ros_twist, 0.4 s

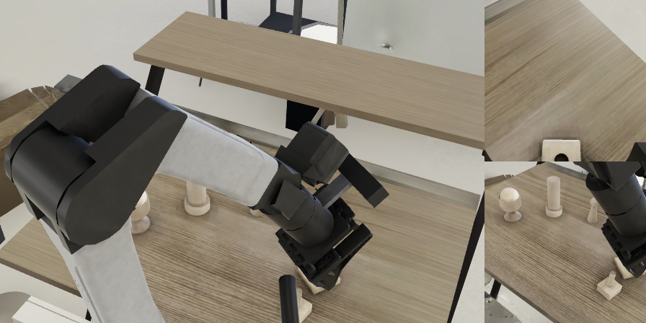R 283 -117 18, 46 -34 -82, -59 -81 0, 50. Camera -266 -279 696, 68 35 -65, 46 -89 0

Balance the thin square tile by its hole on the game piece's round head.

twist: {linear: {x: -0.001, y: 0.003, z: 0.006}, angular: {x: 0.00, y: 0.00, z: 0.01}}
gripper: {position: 0.000}
